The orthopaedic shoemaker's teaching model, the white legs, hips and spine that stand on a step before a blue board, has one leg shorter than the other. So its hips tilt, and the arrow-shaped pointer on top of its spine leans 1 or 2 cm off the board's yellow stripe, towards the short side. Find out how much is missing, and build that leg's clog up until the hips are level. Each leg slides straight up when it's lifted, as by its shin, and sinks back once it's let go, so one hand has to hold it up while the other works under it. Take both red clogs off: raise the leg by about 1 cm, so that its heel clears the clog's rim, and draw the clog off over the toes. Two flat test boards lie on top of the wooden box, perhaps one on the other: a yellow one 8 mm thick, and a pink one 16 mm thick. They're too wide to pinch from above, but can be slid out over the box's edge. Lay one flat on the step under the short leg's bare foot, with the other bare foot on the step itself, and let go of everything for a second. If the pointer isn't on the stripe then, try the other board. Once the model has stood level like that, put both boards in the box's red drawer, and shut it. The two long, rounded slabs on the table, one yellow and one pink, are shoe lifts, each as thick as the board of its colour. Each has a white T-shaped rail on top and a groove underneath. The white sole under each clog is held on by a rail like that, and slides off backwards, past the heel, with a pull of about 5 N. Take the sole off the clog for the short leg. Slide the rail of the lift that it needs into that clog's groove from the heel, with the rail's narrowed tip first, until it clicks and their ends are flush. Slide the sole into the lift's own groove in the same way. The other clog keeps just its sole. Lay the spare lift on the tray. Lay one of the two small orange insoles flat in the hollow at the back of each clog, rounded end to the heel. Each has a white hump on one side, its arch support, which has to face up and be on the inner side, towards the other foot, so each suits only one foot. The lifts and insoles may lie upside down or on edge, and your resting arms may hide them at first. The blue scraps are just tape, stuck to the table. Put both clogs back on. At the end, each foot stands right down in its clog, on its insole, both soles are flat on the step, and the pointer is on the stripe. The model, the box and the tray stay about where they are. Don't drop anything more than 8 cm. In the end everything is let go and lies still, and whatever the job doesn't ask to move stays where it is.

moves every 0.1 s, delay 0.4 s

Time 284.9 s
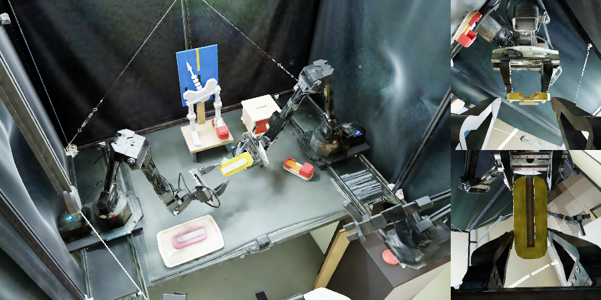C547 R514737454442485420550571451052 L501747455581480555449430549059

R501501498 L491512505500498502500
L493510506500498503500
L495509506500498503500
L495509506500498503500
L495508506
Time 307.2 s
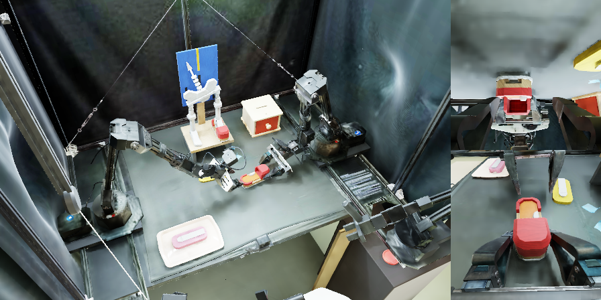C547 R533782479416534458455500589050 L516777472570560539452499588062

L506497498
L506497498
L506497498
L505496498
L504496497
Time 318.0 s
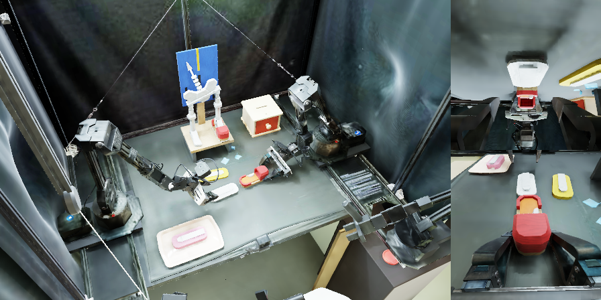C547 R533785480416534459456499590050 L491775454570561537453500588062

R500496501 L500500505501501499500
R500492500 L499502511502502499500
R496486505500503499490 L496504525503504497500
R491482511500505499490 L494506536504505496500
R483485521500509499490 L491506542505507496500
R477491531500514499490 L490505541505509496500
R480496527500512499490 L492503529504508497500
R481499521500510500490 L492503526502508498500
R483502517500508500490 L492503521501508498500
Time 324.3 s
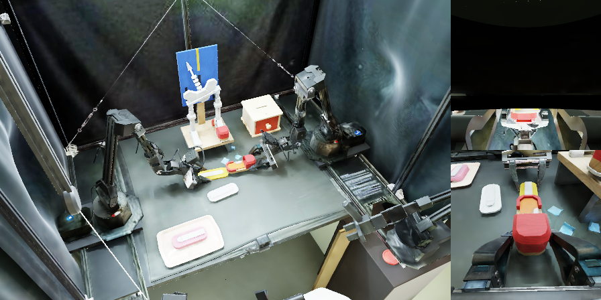C547 R521782493409535478476499597050 L485786482584548524473499596052

R497502500
R497502500
R496502500
R495502499
R494502498
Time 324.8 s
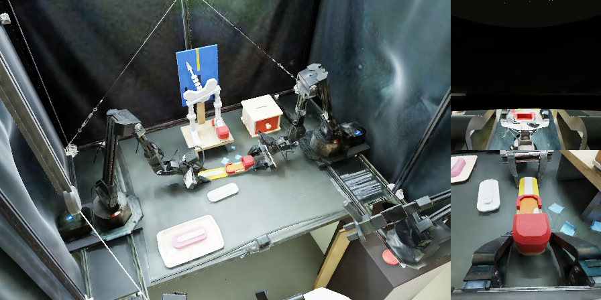C547 R519783493411540478476499597050 L484786482584548524473499596052

R493502498
R494502499
R494502499
R493501499500499501490
R493501499
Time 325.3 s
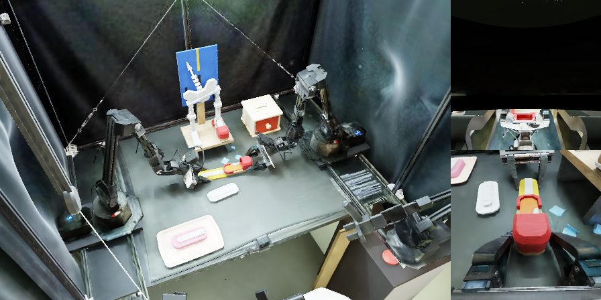C547 R517783492411539478476500597050 L484786482584548524473499596052

R493502499500500501490
R492500497
R494501497500500501490
R494500498
R494500498
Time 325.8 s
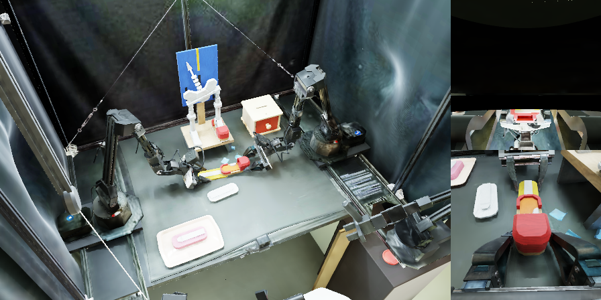C547 R515783492411539478476499597050 L484786482584548524473499596052

R495499498
R496500499
R497499498
R498500498
R498500499
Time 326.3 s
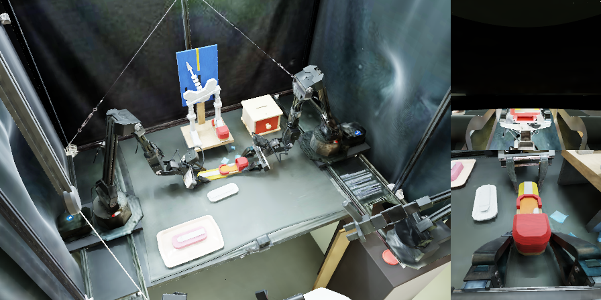C547 R513784492410538478476500597050 L484786482584548524473499596052

R498500498
R498499498
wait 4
R496499498
R493499497500500501490
R485498495
R478498493500501502490 L499500499
R477498493500502502490
R476497492
R482497493
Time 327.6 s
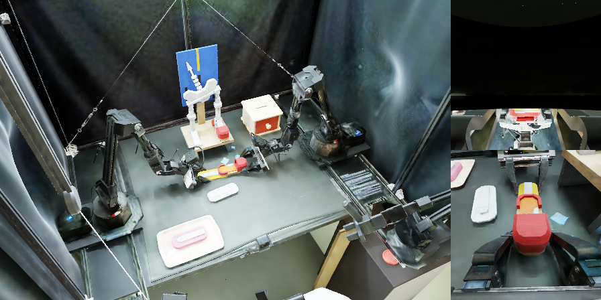C547 R511784491410538478476499597050 L484786482584548524473499596052

R487497495
R493497497
R496497499
R498497499 L500500499500500500504
R499497499
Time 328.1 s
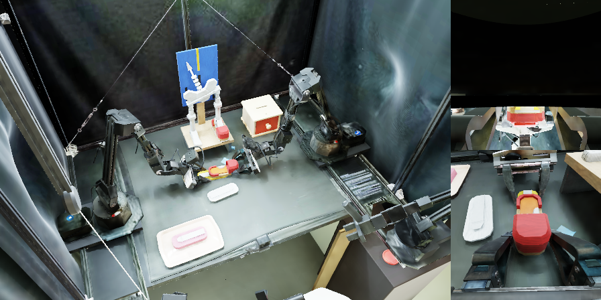C547 R502784489409537480478500598050 L484786482584548524473499596052

R499496499
R499497499
R499496499
R500498499 L501500500500500500514
R500498499 L500500500500500500508
R500498499
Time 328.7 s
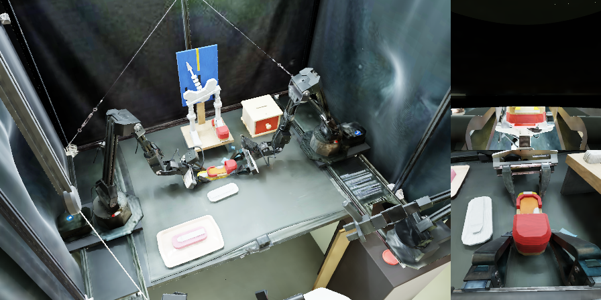C547 R501784488409537480478500598050 L484786482584548524473499596052

R500498499
hold
hold
hold
hold
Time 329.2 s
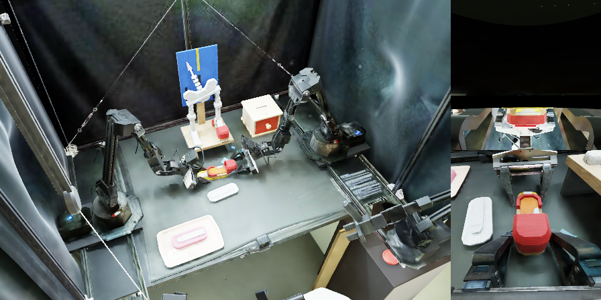C547 R501784488409536480478499598050 L484786482584548524473499596060

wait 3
L496499498
L491499497
L480498496
L472496496
L471496497499500505500
L474496497498501508500
L481498498497501514492
L485500499495501518492
L489500501495501520490
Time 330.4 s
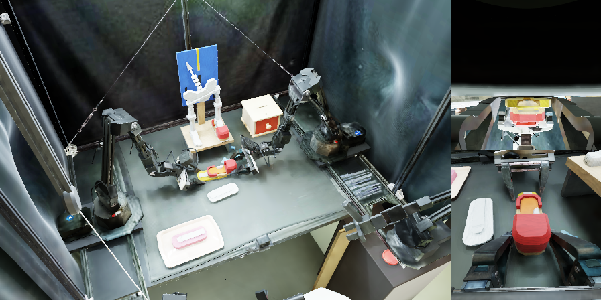C547 R501783488409536480478499598050 L477786480584549523474499596060

L494497503497503519494
L497499504499504515480
L500499505501504511482
L502501505502503506469
L505501506503503503477
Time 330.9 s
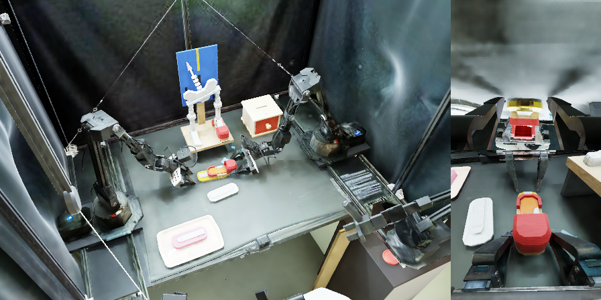C547 R501783488409536480478499598050 L468786478569570518473503596049

R498500500 L506501504502502501482
R495500500 L506502503501501500493
R489499498 L505502503
R483500497 L504502503
R480500496 L504501502
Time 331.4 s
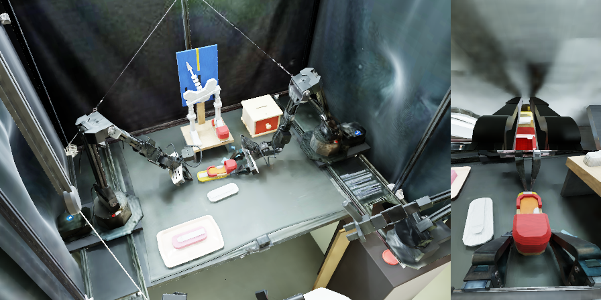C547 R501783488409536480478499598050 L467787478560578515476500597004

R479502497 L504502503
R486504499 L504502502
R487505500 L503501502
R488505500 L502502501
R488505500
